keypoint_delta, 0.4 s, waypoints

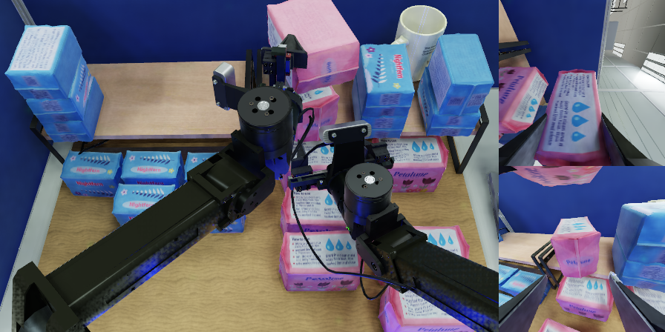R 93 653 474, -22 18 96, 97 6 22, 88. L 32 497 512, 19 3 98, 2 -100 3, 70. Camera 859, -5 83 55, 100 6 0

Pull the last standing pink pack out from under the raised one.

R498502502497493500506481503 L497491498495533498499452503
